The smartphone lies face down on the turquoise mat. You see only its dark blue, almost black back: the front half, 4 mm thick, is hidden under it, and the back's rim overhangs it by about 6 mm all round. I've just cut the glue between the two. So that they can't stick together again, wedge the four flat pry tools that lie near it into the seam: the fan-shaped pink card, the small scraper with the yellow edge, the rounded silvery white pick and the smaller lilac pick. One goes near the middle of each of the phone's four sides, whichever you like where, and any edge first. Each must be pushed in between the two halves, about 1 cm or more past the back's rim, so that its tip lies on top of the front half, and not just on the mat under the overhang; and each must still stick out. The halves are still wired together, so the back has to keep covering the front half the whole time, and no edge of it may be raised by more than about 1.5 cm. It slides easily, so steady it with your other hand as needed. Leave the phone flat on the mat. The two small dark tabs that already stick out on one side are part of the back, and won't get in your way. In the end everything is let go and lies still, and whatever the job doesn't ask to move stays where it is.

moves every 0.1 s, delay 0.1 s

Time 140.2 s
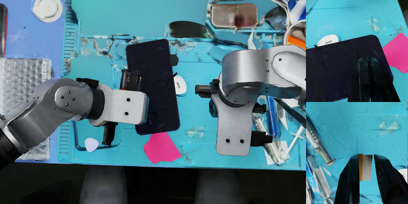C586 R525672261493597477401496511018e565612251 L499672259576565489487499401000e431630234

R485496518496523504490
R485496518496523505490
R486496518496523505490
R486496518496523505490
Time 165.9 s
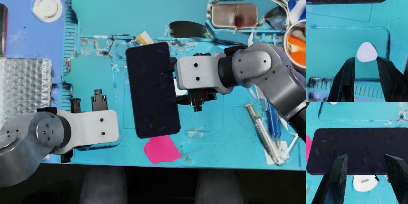C586 R501673271420559490488501599044e562631239 L474674254531595504512501401025e424618232

R500505500 L507500524499498504490
R501506500 L509499525500499504490
R501504499 L503500517500499503490
R501505499 L503501515500499503490
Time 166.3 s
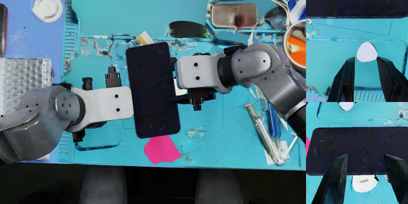C586 R501675271420559490488501599044e562632239 L478674262526596502513499401025e430621241

R500505498 L504501516
R500506498 L506500518502500502490
R500505498 L504500515502500502490
R500505498 L504498511
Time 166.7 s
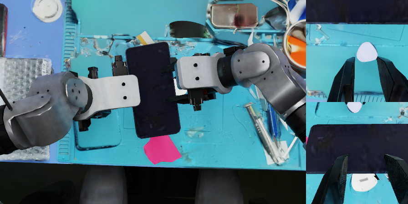C586 R501676271420559490488500599044e561632239 L479675265524597501513498401025e433622245

R501504498 L502500509502499502490
R501504498 L503501508
R501505498 L503502509
R500505498 L503502509503500501490
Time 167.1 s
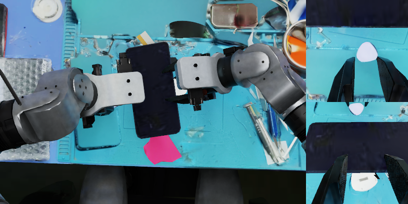C586 R501677271420559490488500599044e561633239 L480677266522598500514497401025e435622246

R500505498 L504502509503500501490e505497508
R501505498 L504500508e504496507
R501504497 L503499505
R501504497 L502498504
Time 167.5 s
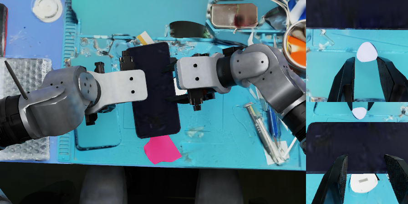C586 R501677271419558490487500599044e560633239 L480678267520598502514499401025e436622248

R501504497 L503497505
R501504497 L503496506
R501504497 L503496506
R501503497 L502496505
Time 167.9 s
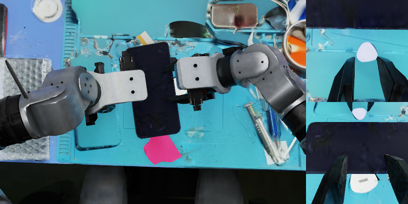C586 R501677271419558490487500599044e560633239 L480678267520598502514499401025e436622248

R501503497 L502498503
R501503497 L502498502
R501503498
R501503498
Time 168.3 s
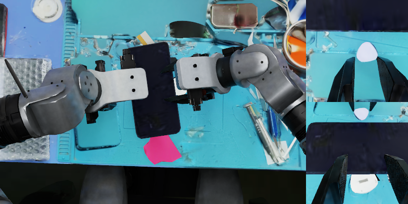C586 R501677271419558490487500599044e560633239 L481678268521598503514500401025e436622248

R502503498
R501503498
R501503498
R501503498 L502501501
R501503498 L503502501
R501503498 L505502502
R501503498 L506502502
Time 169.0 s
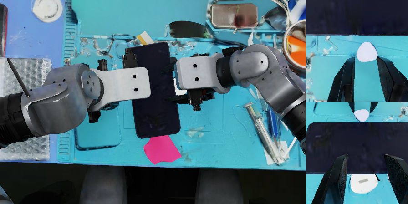C586 R501677271419558490487500599044e560633239 L482678268521598503514500401025e437622249

R501503498 L506502502
R501503498 L506502501
R501503498 L503501501
R501503498
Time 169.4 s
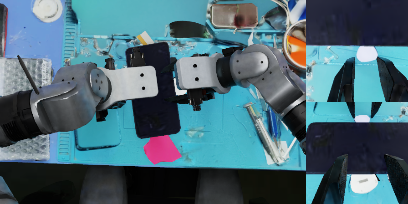C586 R501677271419558490487500599044e560633239 L485678269521598503514500401025e439623250

R501503498 L498501500
R501503498
R501503498
R501503498 L499498499
R501503498 L500495499
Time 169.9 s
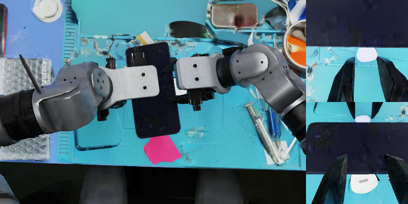C586 R501677271419558490487500599044e560633239 L485678269521598503514500401025e440623250

R501503498 L501495500
R501503498 L501496501e500495504
R501503498 L501497501
R502503498 L501498500
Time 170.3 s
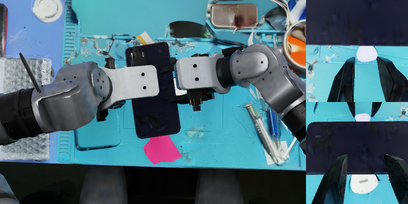C586 R500677271419558490487499599044e560633239 L484677269520598503514500401025e440623251

R502503498
R501503498
R502503498
R502503498
R501503498
R501503498
R502503498
R502503498
R501503498
R501503498 L503500501
R501503498 L505500501500500498490
R502503498 L506501501501500496490
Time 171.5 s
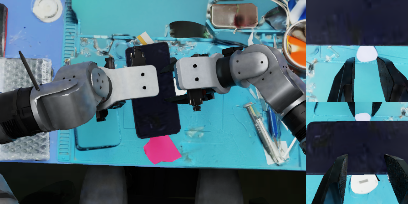C586 R500677271419558490487499599044e560633239 L484677269520598503514500401025e440622251

R502503498 L508501501501501495490
R501503498 L509500502501501494490
R501503498 L510500502501501495490
R502503498 L507500502501500496490
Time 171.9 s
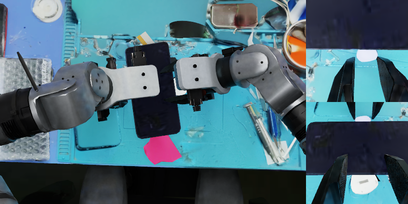C586 R500677271419558490487500599044e560633239 L486677269524597503514500401025e439622250

R502503498 L506500501501500497490
R502503498 L506501501
R502503498 L505502500
R502503498 L504502500
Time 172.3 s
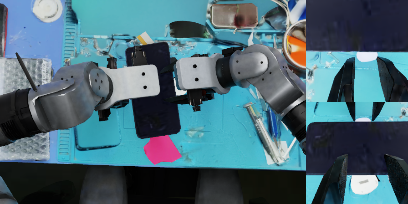C586 R500677271419558490487500599044e560633239 L486677269525597504514500401025e439623250

R502503499 L503501500
R502503499 L503501500
R502503499 L503501500
R502503499 L503501500
R502502499 L502501500
